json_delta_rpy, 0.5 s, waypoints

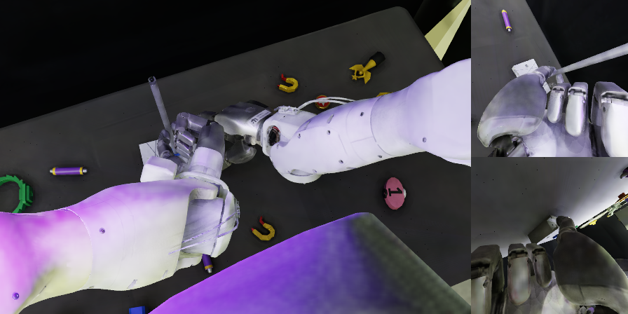R 518 -44 15, 6 64 -76, -100 10 0, 69, tips -38 -56 204, -37 -138 202, -14 -76 99, 6 -79 90, 22 -88 79. L 525 16 130, 87 40 -28, 40 -92 -6, 7, tips -39 88 191, -37 102 190, -18 73 100, 1 74 93, 22 80 85. Camera 187 29 789, 35 -14 -93, -37 -93 0

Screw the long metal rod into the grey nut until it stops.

{"right": {"grip": 0.28, "index": {"index_x": 0.1, "index_y": 0.2, "index_z": 0.0}}, "left": {"position": {"x": -0.2, "y": -0.3, "z": -0.8}, "rotation": {"roll": 0.0, "pitch": 0.0, "yaw": -0.1}, "grip": 0.25, "thumb": {"thumb_x": -3.8, "thumb_y": -6.9, "thumb_z": 3.4}, "index": {"index_x": -2.3, "index_y": 7.0, "index_z": 3.7}, "ring": {"ring_x": 0.0, "ring_y": -0.1, "ring_z": 0.1}}}
